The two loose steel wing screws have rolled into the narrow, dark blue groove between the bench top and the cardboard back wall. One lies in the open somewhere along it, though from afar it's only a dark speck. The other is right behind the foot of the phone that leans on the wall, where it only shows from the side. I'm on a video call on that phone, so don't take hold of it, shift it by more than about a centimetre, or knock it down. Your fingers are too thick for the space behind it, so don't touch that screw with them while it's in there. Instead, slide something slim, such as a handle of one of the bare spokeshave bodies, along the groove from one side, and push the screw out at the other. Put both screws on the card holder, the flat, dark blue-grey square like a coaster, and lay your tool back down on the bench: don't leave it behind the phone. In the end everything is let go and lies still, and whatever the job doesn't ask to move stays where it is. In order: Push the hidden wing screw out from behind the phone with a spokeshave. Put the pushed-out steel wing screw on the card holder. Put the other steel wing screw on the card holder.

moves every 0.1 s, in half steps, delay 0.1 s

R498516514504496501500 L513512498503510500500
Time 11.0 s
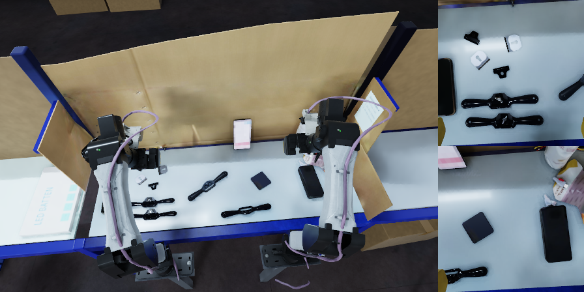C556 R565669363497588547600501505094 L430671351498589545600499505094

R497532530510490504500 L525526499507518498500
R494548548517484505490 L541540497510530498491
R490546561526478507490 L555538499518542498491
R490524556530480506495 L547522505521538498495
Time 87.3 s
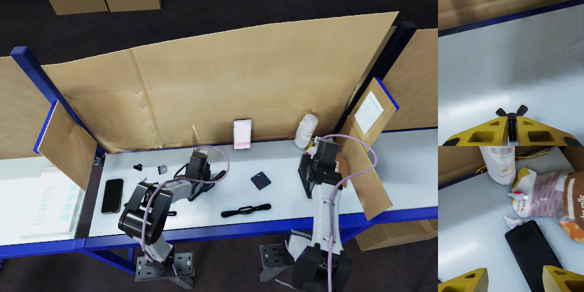C556 R581698366521571567595500470037 L478733380509568573599504485006

L556420510529496489500
L570420507529498489500
L560418514531498487500
L560418517529498486500
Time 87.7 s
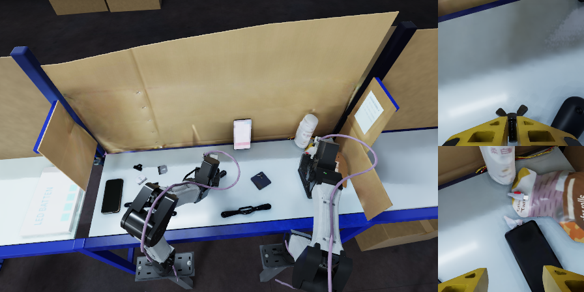C556 R581698366521571567595500470037 L488733375511568572598505480006

L566418520529496486500
L581418518528498485500
L570422521526498483500
L567428518523498483500
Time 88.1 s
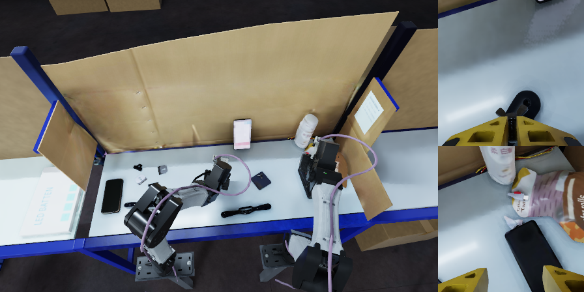C556 R581698366521571567595500470037 L498732372515567573597505476006

L570432515523498483500
L585432510522498485500
L571430514523498483500
L571428514522498482500
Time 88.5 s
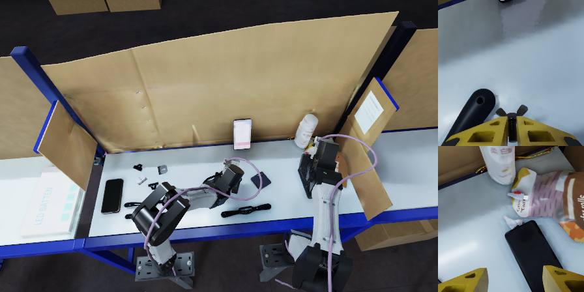C556 R581698366521571567595500470037 L509732368517568572596506471006

L573430512522498482500
L588432510522498482500
L576432512520498481500
L576434512520498481500
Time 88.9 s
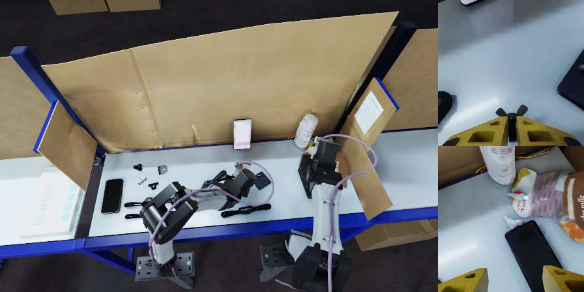C556 R581698366521571567595500470037 L519732364520568571594506467006

L573434512519496479500
L577436513519496479500
L570434512519498479500
L559438516519496479500
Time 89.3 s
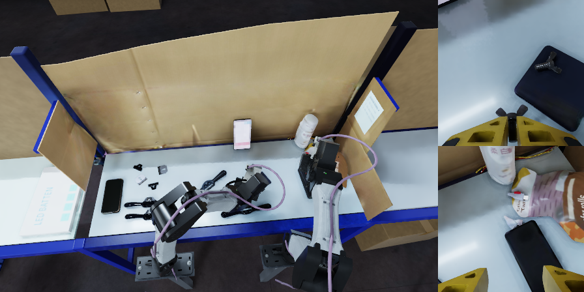C556 R581698366521571567595500470037 L527733362522568570593506465006

L548442522519494479500
L546446523519494479500
L546444523519494479500
L545438525520494478500
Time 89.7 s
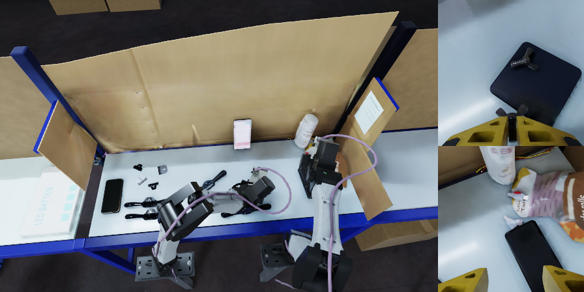C556 R581698366521571567595500470037 L531735360522568570593507464006

L539432528519494476500
L535434530519492476500
L535438530519492476500
L538444529519494476500
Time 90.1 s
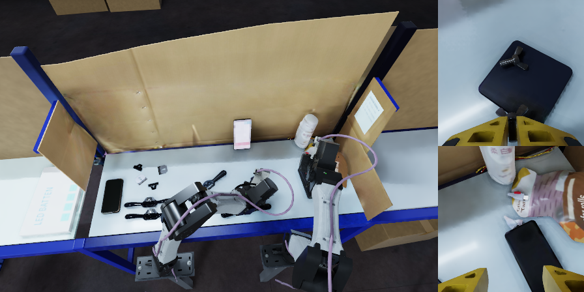C556 R581698366521571567595500470037 L533736360522568570593507464006

L538446527520494478500
L537438531520494475500
L535430532520494475500
L536422535521492474500
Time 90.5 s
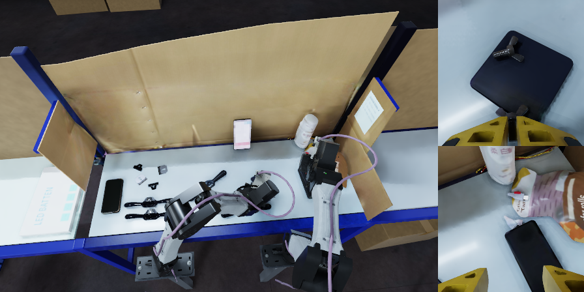C556 R581698366521571567595500470037 L534739359521569569593509463006

L534422534521492474500
L533424532521494474500
L531428531520494475500
L531428531520494475500
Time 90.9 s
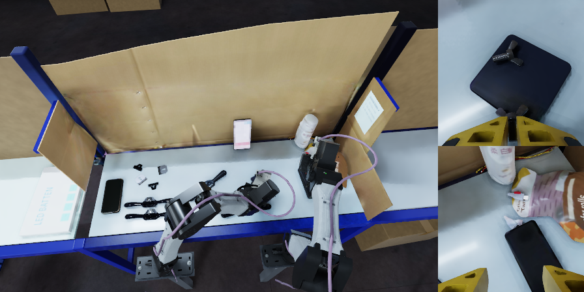C556 R581698366521571567595500470037 L534738359521569570593508464006

L531428531520494475500
L531428531520494475500
L531428531520494475500
L531428531520494475500
L531428531520494475500
L528432528519494476500
L525442523515496481500
L516454515511498485500
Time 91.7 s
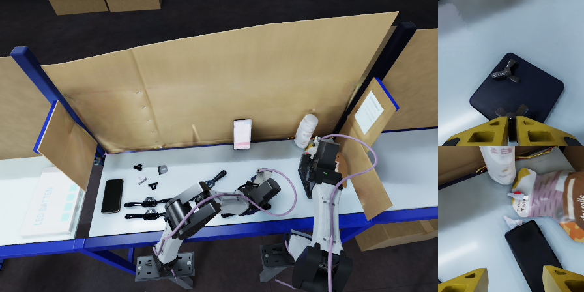C556 R581698366521571567595500470037 L537734362523564573594505466006

L512462511508498488500
L510466509508500488500
L510466509508500488500
L510466507505500488500
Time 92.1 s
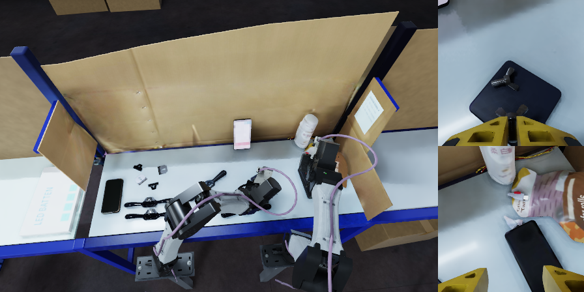C556 R581698366521571567595500470037 L537734362523563574594505466006

L509468508507500490500
L507468507507500490500
L507468507507500490500
L507470507505500491500
L507470507505500491500
L507470507505500491500
L509482508505500491500
L509492508505500491500
L508494510505500491500
L506504508504500493500
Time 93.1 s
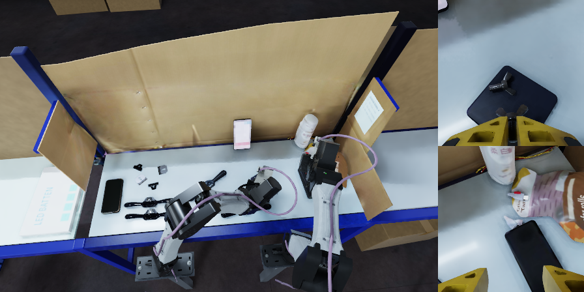C556 R581698366521571567595500470037 L538733363525561575594503466006

L503516506
L502526504
L497534503
L496534502
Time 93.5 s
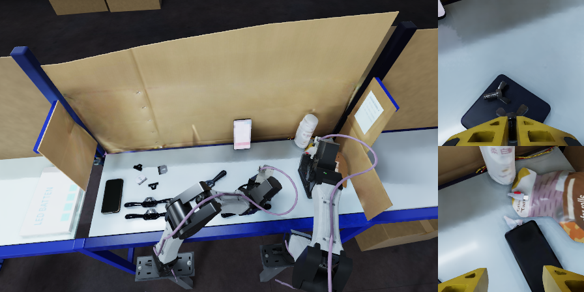C556 R581698366521571567595500470037 L540732364527559576594500466006

L493534499
L493534499
L491536498
L491534498
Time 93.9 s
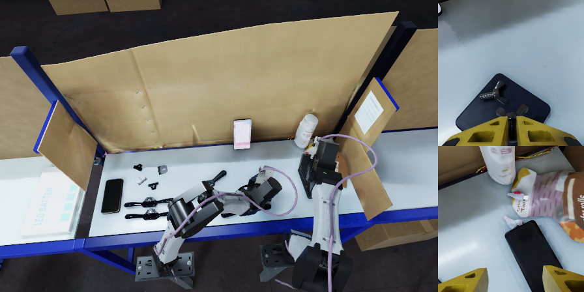C556 R581698366521571567595500470037 L540734364527559576594500466006

L490530496
L491526498
L493524496
L491524495497500503514
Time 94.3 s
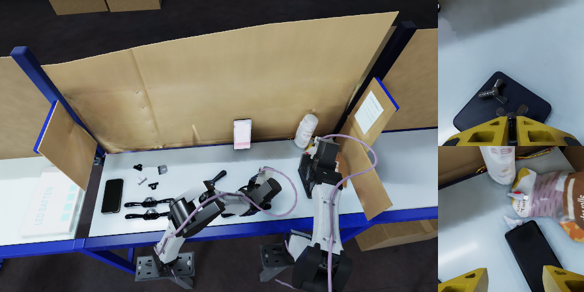C556 R581698366521571567595500470037 L540735364527559576594500466006

L490524496497500503513
L490526496497500503509
L489526498
L490524496
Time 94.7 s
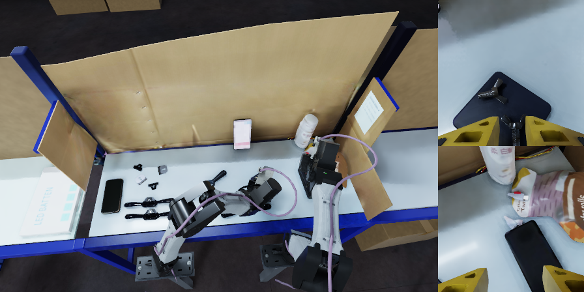C556 R581698366521571567595500470037 L540735364527559576594500466018

L490526496
L490526496
L490526496
L490526496
L490526496
L491522498
L494514497
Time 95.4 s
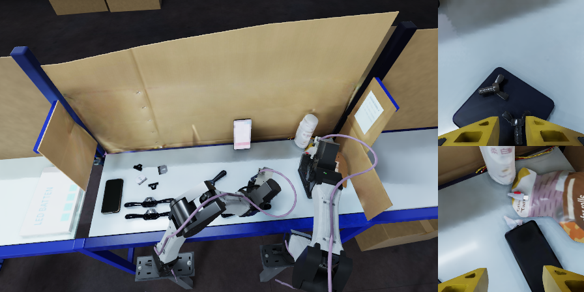C556 R581698366521571567595500470037 L540737364527559576594501466018

hold
hold
hold
L499484499
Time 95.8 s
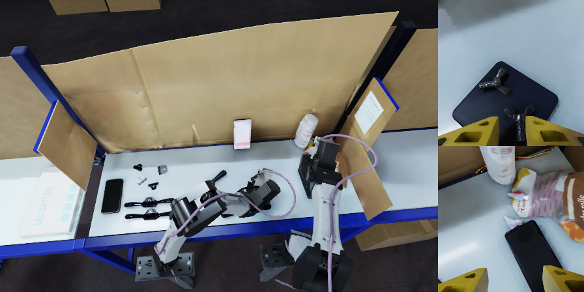C556 R581698366521571567595500470037 L539738363526560576594501466018

L500468497
L498442493
L498414493
L498386490
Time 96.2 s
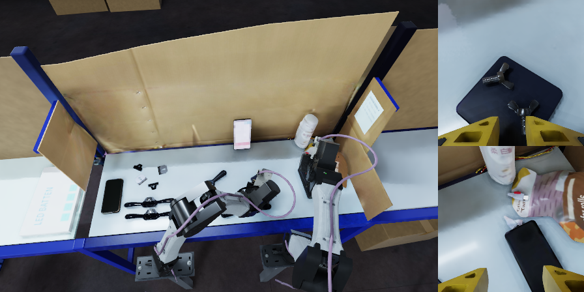C556 R581698366521571567595500470037 L537737362524562575594503466018

L497372489504500493500
L486374479503500494520
L474382466501500499520
L470398462500500500522
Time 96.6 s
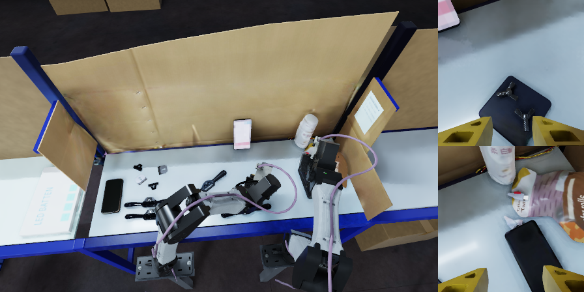C556 R581698366521571567595500470037 L535720360526560575594501466037

L470408465501500501512
L478436477501498501506
L487458488
L494470495
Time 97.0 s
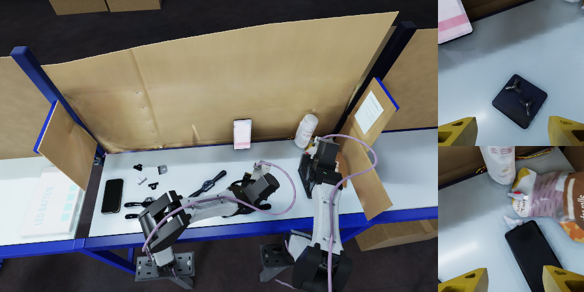C556 R581698366521571567595500470037 L532713356526561575594502466049

L499468499
L501466499
L503464500504500496500
L503464500505500494500
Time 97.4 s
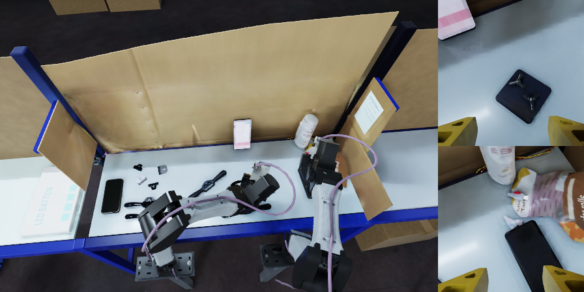C556 R581698366521571567595500470037 L531713356525562575594503466049

L504464501505500494500
L504464501505500494500
L504464501505500494500
L503464500505500494500
L504464501505500494500
L504464501505500494500
L504466501504500496500
L504466501504500496500
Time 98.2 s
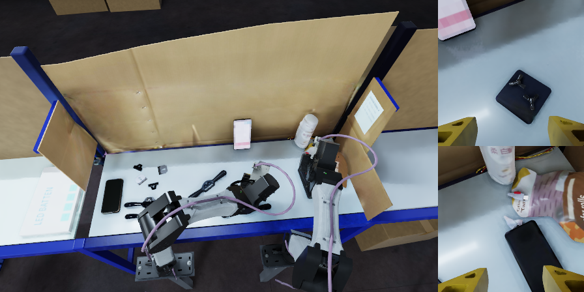C556 R581698366521571567595500470037 L531713356525562575594503466049

L504468501504500496500
L503468500504500496500
L503468500504500496500
L503468500504500496500
L503468500504500496500
L503468500504500496500
L504472501504500496500
L503480500
L500494500
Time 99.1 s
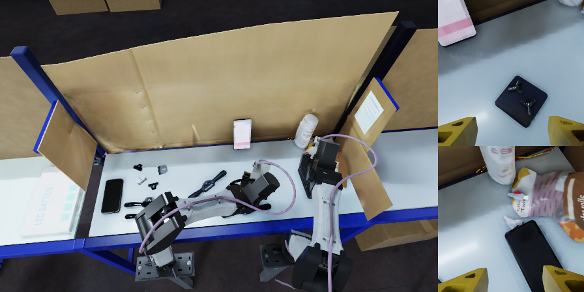C556 R581698366521571567595500470037 L532709356526560576594501466049

hold
hold
hold
hold
